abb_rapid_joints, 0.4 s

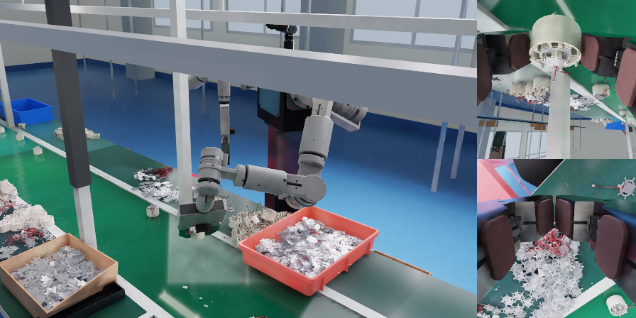R joints -14 90 23 -104 81 114 -63, 247 -103 159, -1 2 -100, 34 94 1, 18. L joints -119 -60 109 -83 -80 96 -105, 494 290 55, -10 -70 -71, 99 -14 0, 49. Camera 857 1739 889, -32 -88 -34, -94 34 0
T_ROB_R: MoveAbsJ [-13.7,90.1,23.1,-103.6,81.4,114.3,-62.9], vmax, fine, tool0;
T_ROB_R: g_MoveTo 17.6;
T_ROB_L: MoveAbsJ [-119.4,-60.5,108.6,-82.9,-80.5,95.5,-104.8], vmax, fine, tool0;
T_ROB_L: g_MoveTo 48.6;

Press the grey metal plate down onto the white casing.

T_ROB_R: MoveAbsJ [-13.3,90.2,22.7,-103.6,81.5,114.2,-62.4], vmax, fine, tool0;
T_ROB_R: g_MoveTo 17.1;
T_ROB_L: MoveAbsJ [-119.7,-62.3,109.5,-75.7,-78.9,94.0,-99.0], vmax, fine, tool0;
T_ROB_L: g_MoveTo 47.9;
